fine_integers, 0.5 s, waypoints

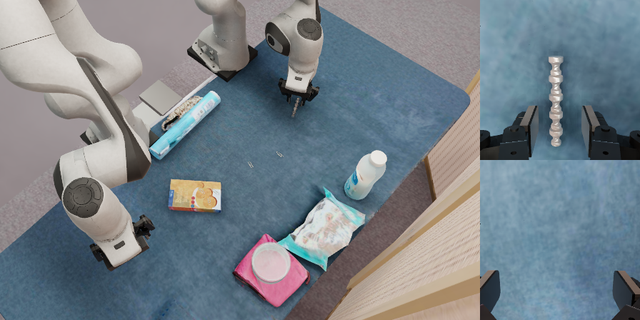R 319 -471 189, -1 0 -100, -27 -96 0, 85. L 309 243 40, 1 1 -100, -91 -41 -1, 34. Camera 699 -484 1163, -30 34 -89, 75 66 0
31881,-47088,18916,-31113,4263,102,8476,30933,24250,3951,-26247,17062,-31,3380

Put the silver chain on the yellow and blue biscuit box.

31878,-47087,18916,-31126,4258,111,8498,31433,23937,2398,-26379,17067,10,3421
